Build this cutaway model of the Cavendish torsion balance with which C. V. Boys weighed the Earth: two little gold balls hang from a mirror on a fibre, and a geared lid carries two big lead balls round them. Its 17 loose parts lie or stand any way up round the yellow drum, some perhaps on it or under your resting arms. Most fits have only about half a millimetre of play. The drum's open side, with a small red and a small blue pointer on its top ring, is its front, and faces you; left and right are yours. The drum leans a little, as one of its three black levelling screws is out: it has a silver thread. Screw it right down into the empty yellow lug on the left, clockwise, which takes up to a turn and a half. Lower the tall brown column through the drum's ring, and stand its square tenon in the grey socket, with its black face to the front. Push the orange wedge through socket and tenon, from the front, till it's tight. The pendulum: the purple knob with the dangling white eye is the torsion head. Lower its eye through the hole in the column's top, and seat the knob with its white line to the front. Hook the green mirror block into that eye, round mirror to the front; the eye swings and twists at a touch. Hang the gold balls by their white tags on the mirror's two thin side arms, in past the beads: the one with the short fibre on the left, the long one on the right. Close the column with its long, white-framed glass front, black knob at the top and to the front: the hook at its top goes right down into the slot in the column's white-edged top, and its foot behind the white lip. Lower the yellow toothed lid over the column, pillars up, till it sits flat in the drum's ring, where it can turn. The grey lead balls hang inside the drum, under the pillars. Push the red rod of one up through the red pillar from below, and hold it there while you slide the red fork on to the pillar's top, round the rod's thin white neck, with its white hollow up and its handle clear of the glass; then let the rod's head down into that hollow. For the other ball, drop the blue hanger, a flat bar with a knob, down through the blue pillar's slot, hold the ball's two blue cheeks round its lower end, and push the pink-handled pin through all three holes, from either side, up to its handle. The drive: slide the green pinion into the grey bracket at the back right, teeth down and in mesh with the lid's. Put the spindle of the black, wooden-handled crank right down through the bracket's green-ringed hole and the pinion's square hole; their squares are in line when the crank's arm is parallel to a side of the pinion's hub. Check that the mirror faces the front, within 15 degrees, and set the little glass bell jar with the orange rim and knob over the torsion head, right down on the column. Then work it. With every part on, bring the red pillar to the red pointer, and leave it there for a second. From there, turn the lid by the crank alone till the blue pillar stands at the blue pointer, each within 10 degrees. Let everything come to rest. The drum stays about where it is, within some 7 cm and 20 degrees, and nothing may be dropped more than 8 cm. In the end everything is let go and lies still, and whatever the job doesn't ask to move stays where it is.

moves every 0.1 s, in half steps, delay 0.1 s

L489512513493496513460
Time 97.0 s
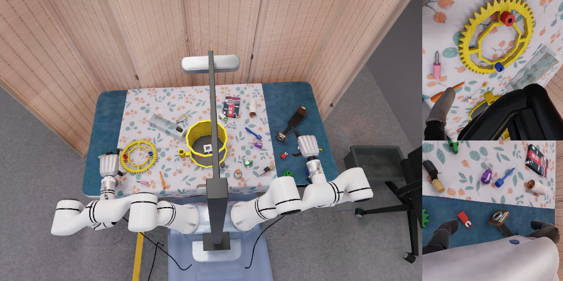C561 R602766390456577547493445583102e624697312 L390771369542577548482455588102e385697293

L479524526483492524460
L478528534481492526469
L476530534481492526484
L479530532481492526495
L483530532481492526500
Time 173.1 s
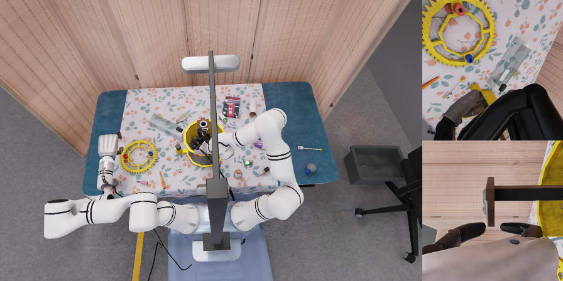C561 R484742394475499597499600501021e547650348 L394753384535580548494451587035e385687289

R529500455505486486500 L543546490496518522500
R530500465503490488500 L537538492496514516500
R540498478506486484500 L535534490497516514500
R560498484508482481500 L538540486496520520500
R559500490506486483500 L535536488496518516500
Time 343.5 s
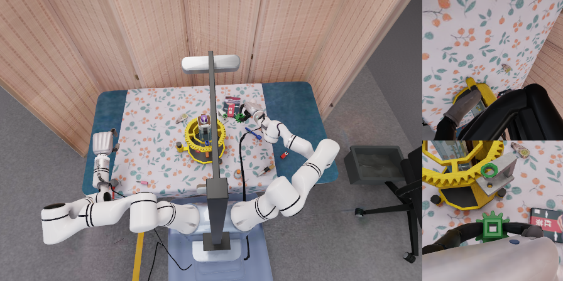C561 R536762431435576500500499600024e604705346 L389746386540575552484449585030e385684284

R478494522e473488527
R481500512
R481504506498502498500
R480506502
R484504502
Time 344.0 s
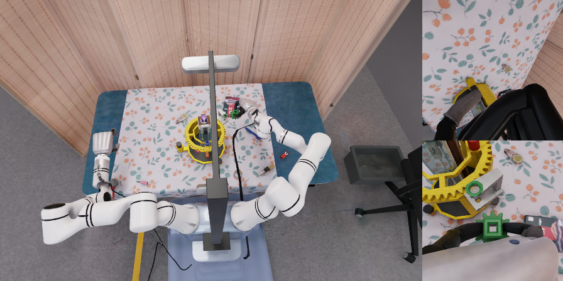C561 R530762435436576501502500600024e599704351 L389746386540575552484449585030e385684284

R486504501
R486504501500502500500
R486504503
R490504501
R496504500
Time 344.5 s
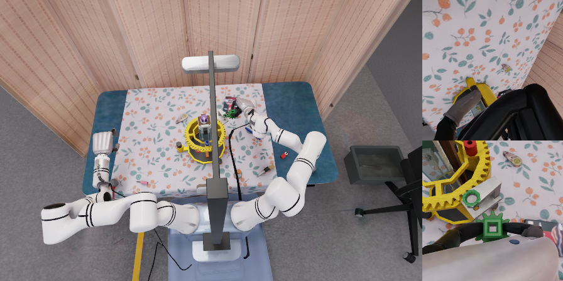C561 R527762435436576502502499600024e596705353 L389746386540575552484449585030e385684284

hold
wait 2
R495504493498502500500
R489506491496504502500
R483506488
R485504488
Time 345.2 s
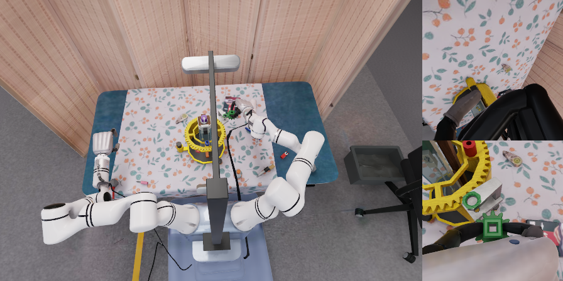C561 R526763434435576502505501600024e594706354 L389746386540575552484449585030e385684284

R485504488
R485504488
R485502488
R485502488
R487502491
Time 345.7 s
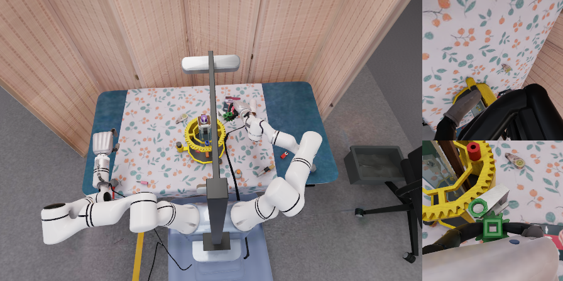C561 R523764432435576503505501600024e593707354 L389746386540575552484449585030e385684284

R483502486
R478502484
R481502486
R493502493
R496502496
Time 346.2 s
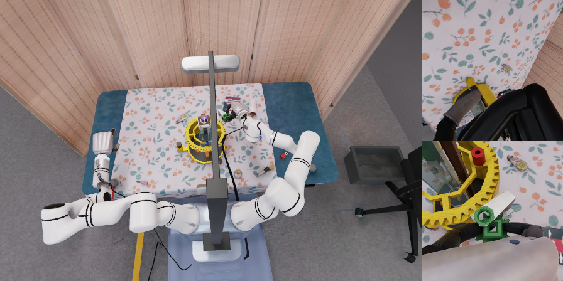C561 R521764430435576502505501600024e592708355 L389746386540575552484449585030e385684284

R496502496
R496502496
R498502498
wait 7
R494502495
R491502491
R489502489498500500500
R489502489
R489500489
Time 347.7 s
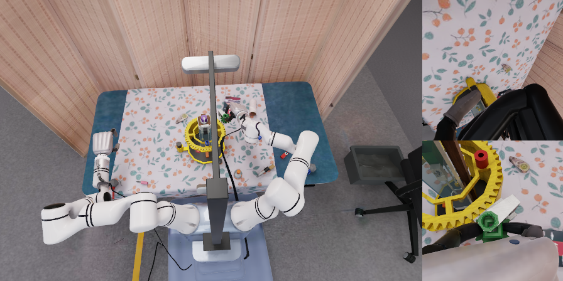C561 R519764429435576502504501600024e591708355 L389746386540575552484449585030e385684284

R487500489498498500500
R493502493
hold
hold
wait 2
R498500498498500500523
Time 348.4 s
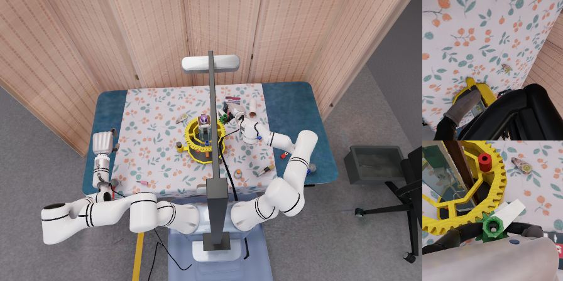C561 R517763428435576501504502600024e590708356 L389746386540575552484449585030e385684284

R498500498498500500523
R500498502500502500511
R503494506
R503494506
R503494506
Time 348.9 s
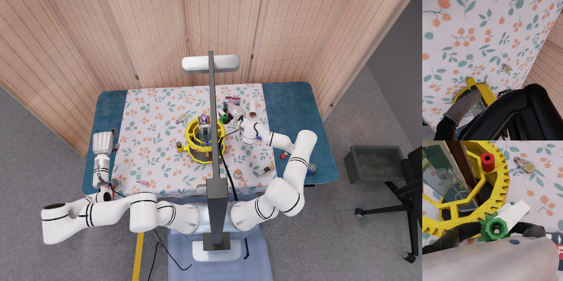C561 R517764427435576499504504600035e589708356 L389746386540575552484449585031e385684284

R503494506
R503494506
R502496504
R502496504
hold
hold
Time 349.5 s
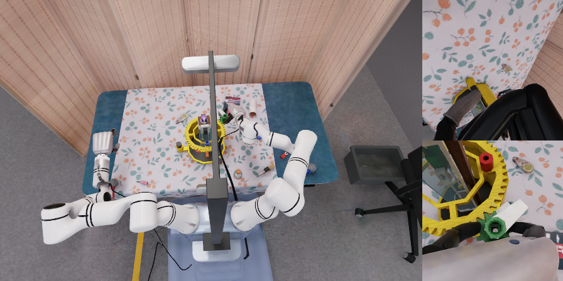C561 R517764427435576500504503600035e591707355 L389746386540575552484449585031e385684284

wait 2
R516480502
R532460501
R553476491500496502500
R562502480500494502500
R552514479
R545518475498494502500
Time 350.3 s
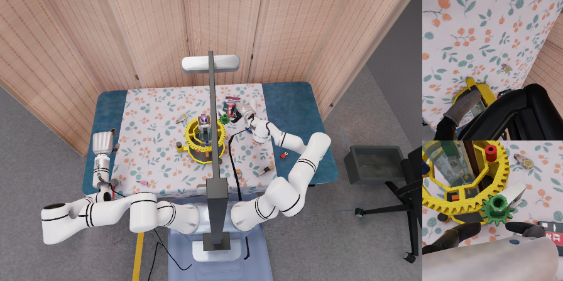C561 R529761425435576499503503600035e601704349 L389746386540575552484449585031e385684284

R548526465498490504500
R560532460496492502500
R535520473498494502500
R533516471500494502500
R541520458500490502500
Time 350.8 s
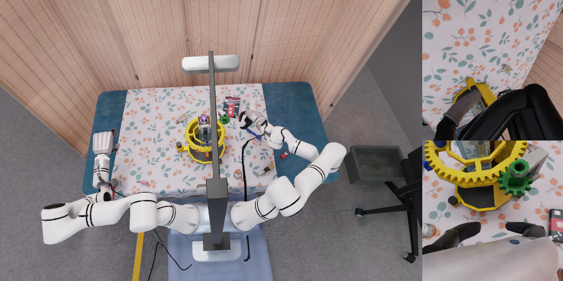C561 R539765417433574493495504600035e612703338 L389746386540575552484449585031e385684284

R553528451498490502500e540482440
R531518469498492502500
R532518467500490500500
R539520456500488502500
R554528447498490502500
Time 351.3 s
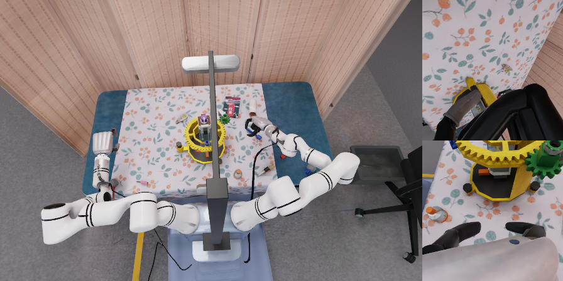C561 R549771407432572487486505599035e619701326 L389746386540575552484449585031e385684284

R532518467500492500500
R530520467500492500500
R537522454502486502500
R552532447500486502500
R532520467500492500500
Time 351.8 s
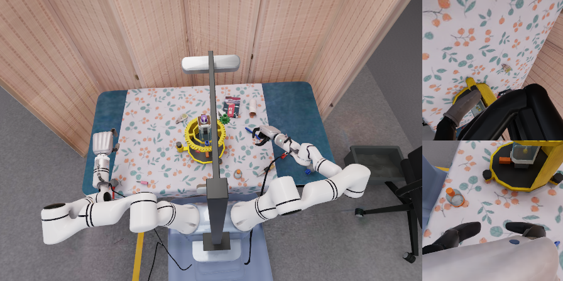C561 R559776397433572480475504597035e623699315 L389746386540575552484449585031e385684284

R528522467500492500500
R533528455502486502500
R546538446500486502500
R528524467500490502500
R525526468500490502500
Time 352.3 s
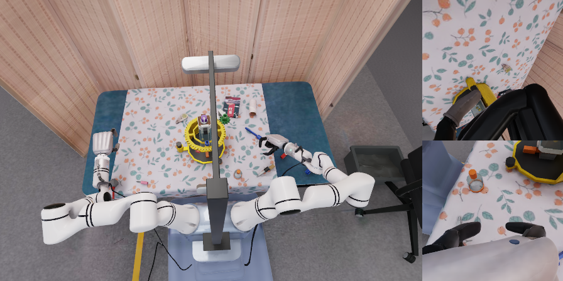C561 R567782388435571475467503594035e624700308 L389746386540575552484449585031e385684284

R530534459502484500500
R539542454502486500500
R525528470502490502500e497524488
R519526476500492502500
R518522480502490500500
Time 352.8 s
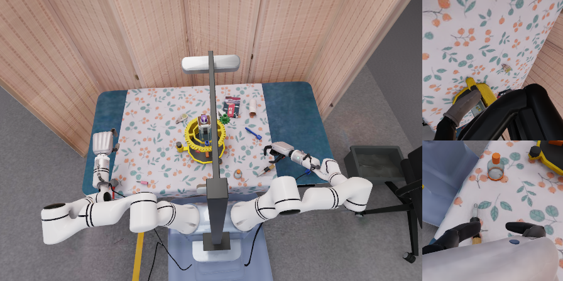C561 R574789380437571469456500590035e623705306 L389746386540575552484449585031e385684284

R518524480500492500500
R512520483500494502500
R507516487500494500500
R507514489500494500500
R505512488
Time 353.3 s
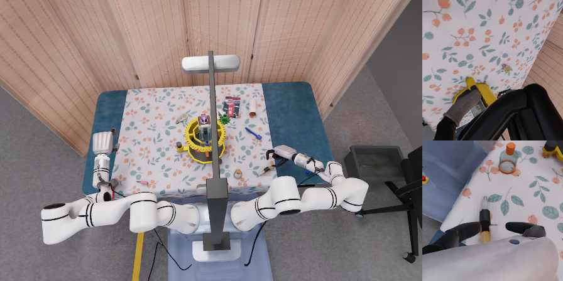C561 R578794377439572466451499587035e622708307 L389746386540575552484449585031e385684284

R505512488500496500500
R505512488
R507512489500496500500
R503508492
R500504496
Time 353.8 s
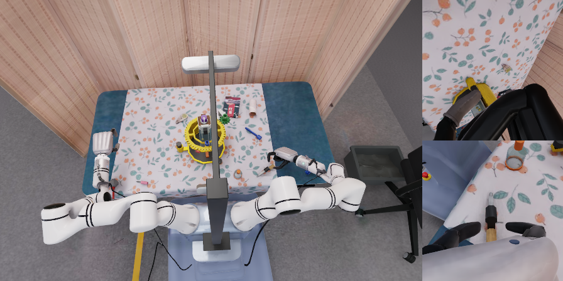C561 R580796375439572465449499586035e622710307 L389746386540575552484449585031e385684284

R498502496
R498502496
R498502496
R498502496
R498502496
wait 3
R490510495502498500496
R485518492
R485520492
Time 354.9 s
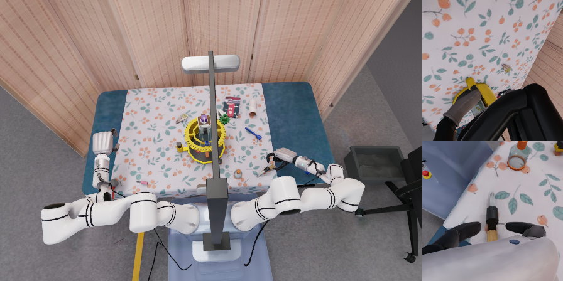C561 R578798373440572465448498585035e621712307 L389746386540575552484449585031e385684284

R491518493
R490514495
R496508498
R496506498
R494510495
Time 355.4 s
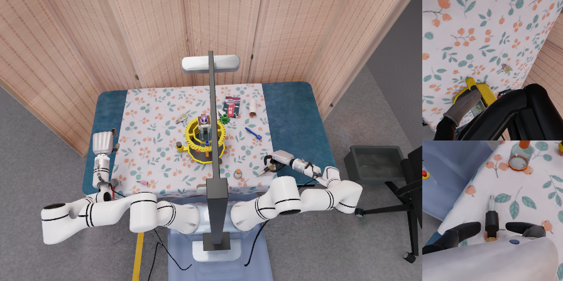C561 R576801372440572465448498585035e620714306 L389746386540575552484449585031e385684284

R492512495
R492510497
R496506500
hold
hold
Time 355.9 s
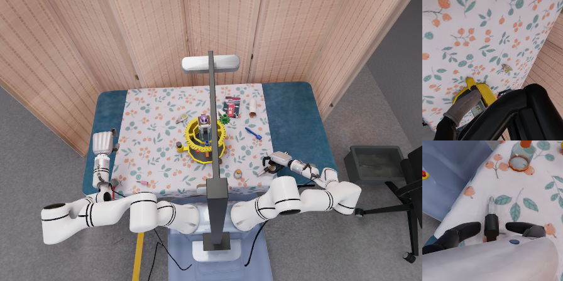C561 R574802371440572465448498585035e620715306 L389746386540575552484449585031e385684284

hold
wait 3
R502500500500500500466
R502500500500500500466
R500500500500500500486
R500500500500500500486
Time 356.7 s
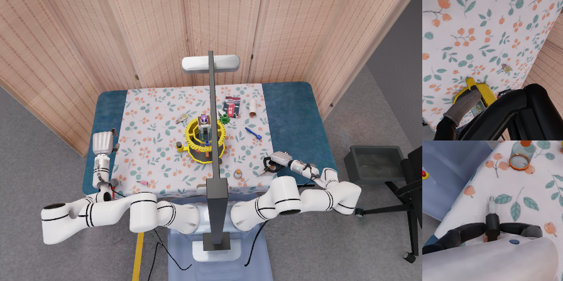C561 R575803372440572465448498586019e620715306 L389746386540575552484449585031e385684284

R500500500500500500486
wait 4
R500476500500500500506
R500454500
R492446515508494497500
R487448531515488492500
R473454543519482490500
R466460553524478486500
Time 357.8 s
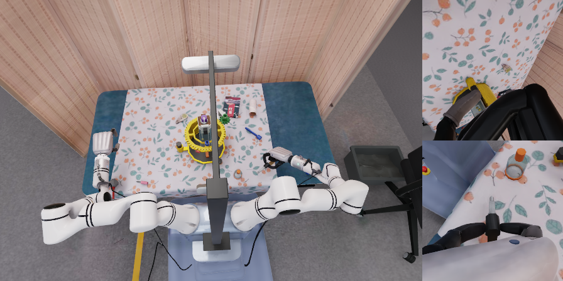C561 R572792376447578466441495581019e622708306 L389746386540575552484449585031e385684284

R476474534515486492500
R472470535515486492500
R463462546521480488500
R446444557527476489500
R448446555528476487500
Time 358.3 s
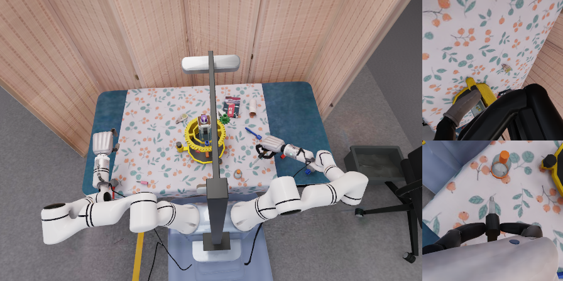C561 R564784385459587472429489570019e622705313 L389746386540575552484449585031e385684284

R444442555526476485500
R442438554526478485500
R438434554528478487500e489478543
R438434554528476487500
R436430554528476487500
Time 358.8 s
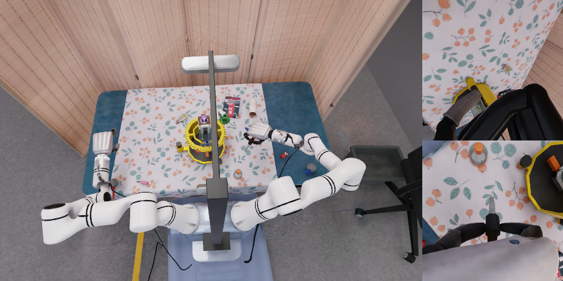C561 R548768400477597489413485548019e620699324 L389746386540575552484449585031e385684284

R436428554528478485500
R462456532515488492500
R487484511504496498500
hold
hold
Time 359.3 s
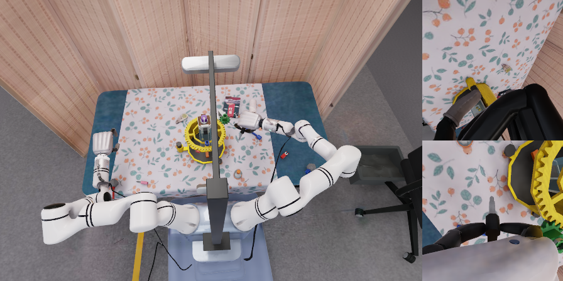C561 R540760407484599499409486538019e616693333 L389746386540575552484449585031e385684284

hold
R474470521513490495500
R449442543523480490500
R438428552529476489500
R442430552530476487500
R442430550528476487500
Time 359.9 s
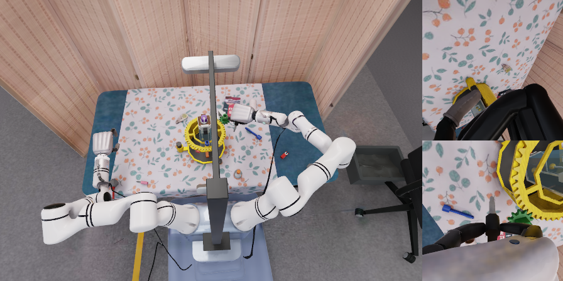C561 R529748416491599514403488520019e610689341 L389746386540575552484449585031e385684284

R444430551528476487500
R451442549528478485500
R455450550526480485500
R473480527515488492500
R491506507
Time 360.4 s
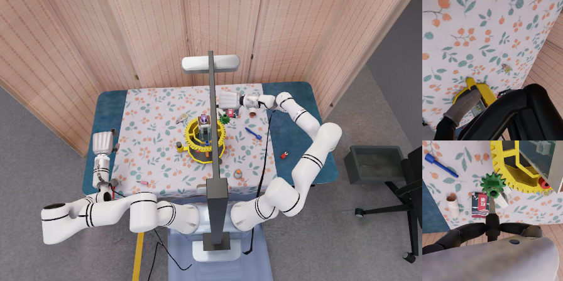C561 R517735428498594535400498501019e601684351 L389746386540575552484449585031e385684284

R500516498
R500514500
R500514502
R500514500
R502510502
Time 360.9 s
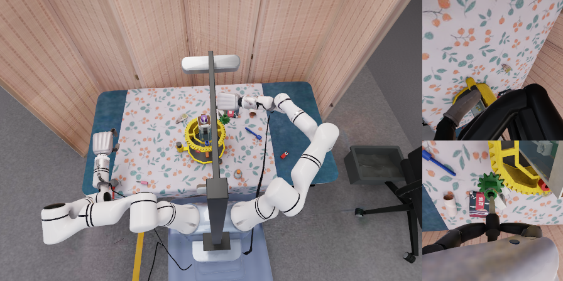C561 R517739427498594535400498500019e600686352 L389746386540575552484449585031e385684284

R502504502
hold
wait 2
R502506502
R502512502
R502516500
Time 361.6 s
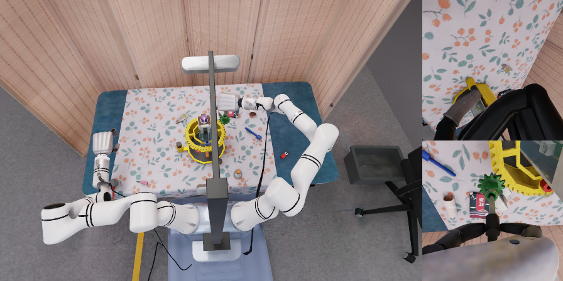C561 R517741427498594535400498501019e600688352 L389746386540575552484449585031e385684284

R500516500
R500512500
R500512500
R502514502
R500514500
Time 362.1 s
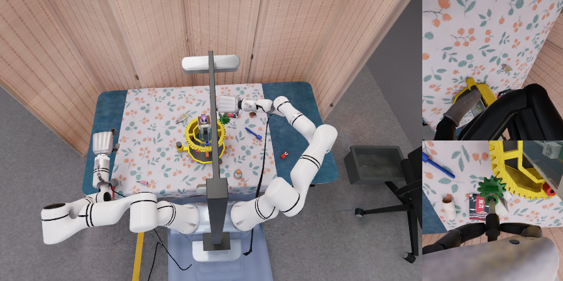C561 R518744428498594535400498501019e600690352 L389746386540575552484449585031e385684284

R500512500
R500506500
hold
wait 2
R500506498
R498510498
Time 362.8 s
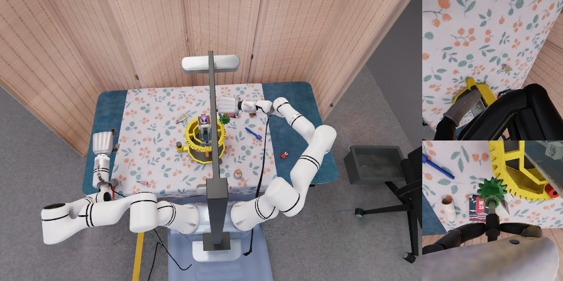C561 R518746428498594535400498501019e600691352 L389746386540575552484449585031e385684284

R498510498
R500512498
R500514498
R500516498
R500518498
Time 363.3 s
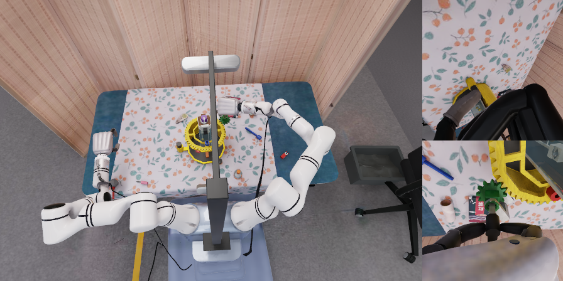C561 R517748428498594535400498501019e600693352 L389746386540575552484449585031e385684284

R500518498
R500518500
R500518500
R500512498
R500512498
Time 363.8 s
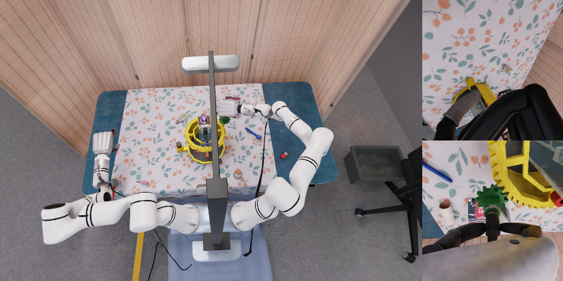C561 R518752428498594535400498501019e599696352 L389746386540575552484449585031e385684284

R500514498
R500512498
R500506498
hold
hold
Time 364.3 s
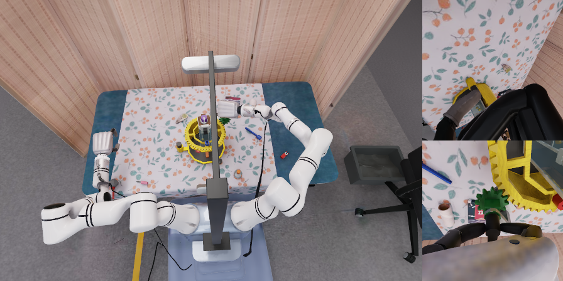C561 R518754428498594535400498501019e599697352 L389746386540575552484449585031e385684284

hold
R500502498500500500519
R500502498500500500519
R498500500500500500509
R496498500
hold
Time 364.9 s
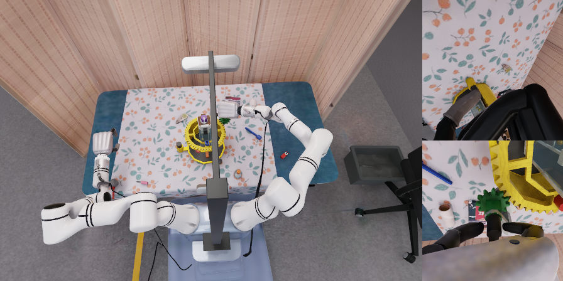C561 R518754428498594535400498501027e600696352 L389746386540575552484449585031e385684284

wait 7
R501476492500500500509
R502452482500500500509
R501438490497510506505
R502438500493522509500
R503448508491528513500
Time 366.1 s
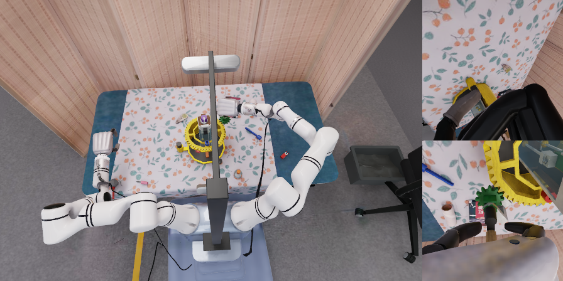C561 R517743425496595531401493509032e602689350 L389746386540575552484449585031e385684284

R505458513490530515500
R509468513490532515500
R513472511491534513500
R517478510491534513500
R519480510491532513500
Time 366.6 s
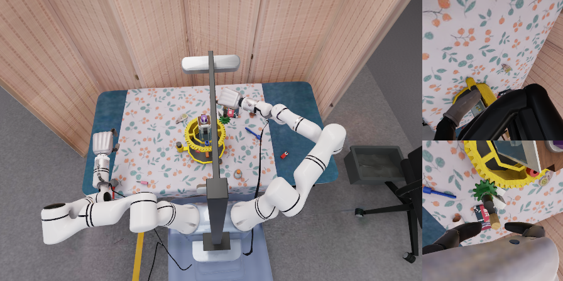C561 R519735428490597523410482539032e604680347 L389746386540575552484449585031e385684284

R523488508491532513500
R525492509491534513500
R530502505491534513500
R530504505493534513500
R532510503490534515500
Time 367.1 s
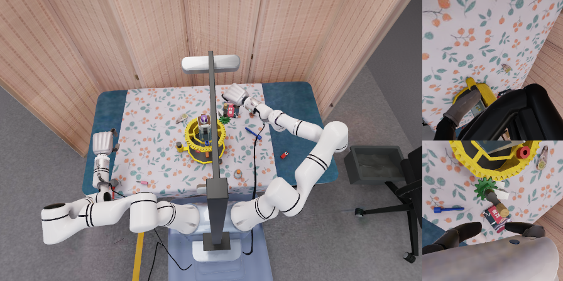C561 R525734429483597517429476566032e603674346 L389746386540575552484449585032e385684284

R536514502490534515500e494492501
R538520500493536513500e493500505
R540524502495534510500
R536532498492534515500
R541536496490536515500
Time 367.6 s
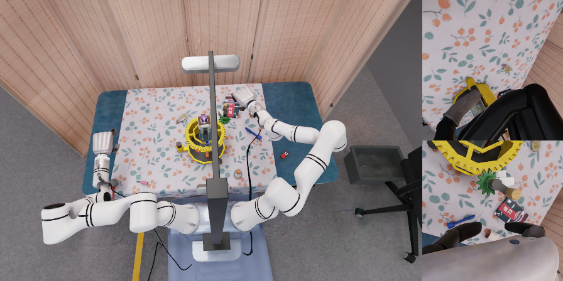C561 R535739430475595517458473587032e603677347 L389746386540575552484449585032e385684284

R541540494490536515500
R541542494492534515500
R543552492492534515500
R545554493495536514500
R543558490495534514500
